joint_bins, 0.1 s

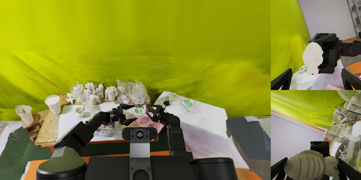R joints -21 2 -3 -72 -92 17 65, 518 -89 188, 45 88 16, 34 0 -94, 77. L joints 44 -15 -50 50 -1 -45 61, 501 -10 179, 4 -95 31, -94 -14 -32, 77. Camera -175 36 961, 74 -5 -67, -4 -100 3

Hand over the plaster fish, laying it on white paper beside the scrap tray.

129 127 128 127 126 128 128 168 129 128 126 126 126 129 134 196
